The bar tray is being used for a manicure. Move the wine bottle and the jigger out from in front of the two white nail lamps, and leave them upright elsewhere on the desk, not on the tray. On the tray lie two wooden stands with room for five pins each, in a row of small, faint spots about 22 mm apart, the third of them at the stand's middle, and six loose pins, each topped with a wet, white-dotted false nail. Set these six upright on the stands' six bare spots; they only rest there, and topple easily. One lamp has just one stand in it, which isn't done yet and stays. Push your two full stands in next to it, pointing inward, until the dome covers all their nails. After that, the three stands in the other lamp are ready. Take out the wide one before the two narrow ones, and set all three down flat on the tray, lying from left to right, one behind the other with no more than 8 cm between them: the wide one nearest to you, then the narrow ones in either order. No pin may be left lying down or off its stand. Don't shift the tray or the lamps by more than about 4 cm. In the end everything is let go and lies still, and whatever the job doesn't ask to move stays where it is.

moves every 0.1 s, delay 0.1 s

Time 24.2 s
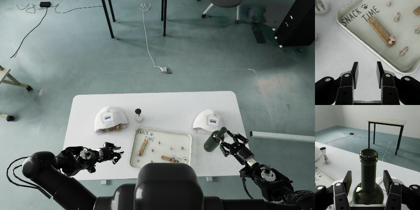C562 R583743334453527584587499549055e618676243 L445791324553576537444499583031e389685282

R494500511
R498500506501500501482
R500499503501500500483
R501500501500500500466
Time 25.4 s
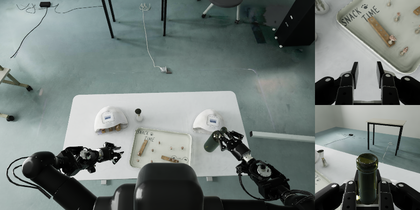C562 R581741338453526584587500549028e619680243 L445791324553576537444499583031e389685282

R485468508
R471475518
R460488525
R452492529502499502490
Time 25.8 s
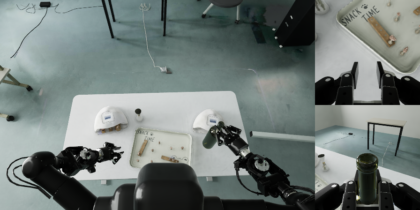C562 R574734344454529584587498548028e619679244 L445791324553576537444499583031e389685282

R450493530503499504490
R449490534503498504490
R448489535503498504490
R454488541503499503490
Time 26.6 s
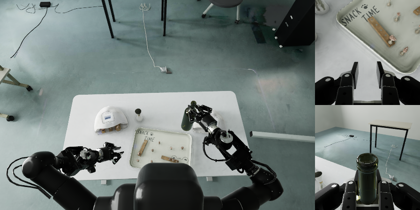C562 R544735374454527584587499549028e611719270 L445791324553576537444499583031e389685282

R484494553
R488501542
R490508532
R493511516
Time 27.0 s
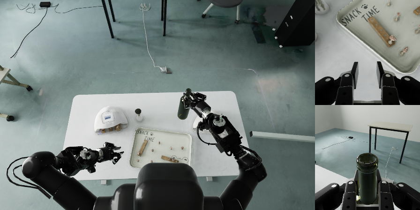C562 R539738394453526584587499549028e600721284 L445791324553576537444499583031e389685282

R496509506
R496503501
hold
R498497500
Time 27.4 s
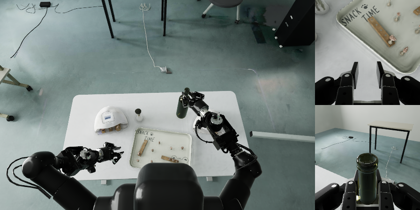C562 R538740396453526584587499549028e598722286 L445791324553576537444499583031e389685282

R498497500
R499498500
R499498500
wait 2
R500502500
R500506500
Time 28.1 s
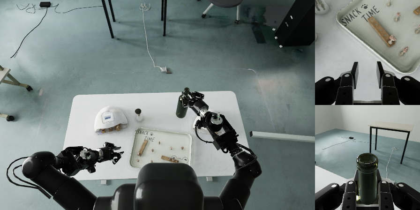C562 R538740396453525584587499549028e597722286 L445791324553576537444499583031e389685282

R500509500
R500511500
R500507500
R500504500
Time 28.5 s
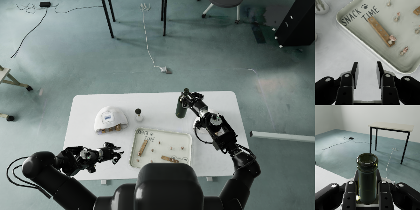C562 R538742396452525584587499549028e597723286 L445791324553576537444499583031e389685282

R501502500500500500538
R501502500500500500538
R501504500499500500530
R501505500499500500510
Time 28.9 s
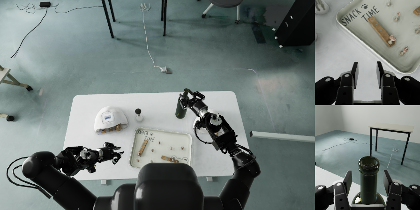C562 R538742396452524584587499549064e597723286 L445791324553576537444499583031e389685282

R501504499
R500502499
hold
hold
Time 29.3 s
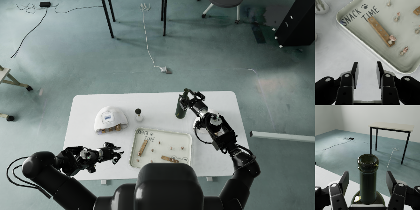C562 R538743396452525584587500549065e597723286 L445791324553576537444499583031e389685282

hold
R505498492
R509496484
R519493473
R524491465499501499500
R520509460496495493496
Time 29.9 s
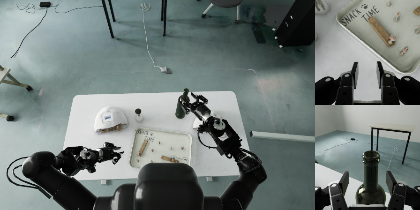C562 R541740387451524584587501550065e603722280 L445791324553576537444499583031e389685282

R513526458493489489500
R508541458490485485490
R504547459489483483492
R502550459489482483488
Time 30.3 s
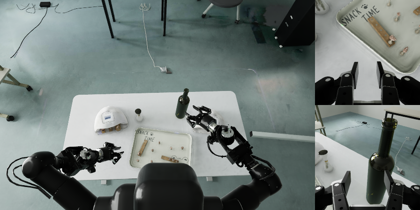C562 R544752370442542570575494566057e611716272 L445791324553576537444499583031e389685282

R501548461490481483491
R501548461489481483488
R500547462489481483492
R498547462489481484488
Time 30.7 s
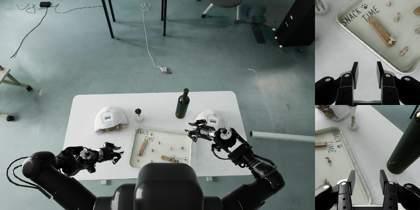C562 R544774352440567543551491585043e612712273 L445791324553576537444499583031e389685282

R495547462489481484491
R495541467491483486490
R494535471492485488494
R496524481495490492495e488493518
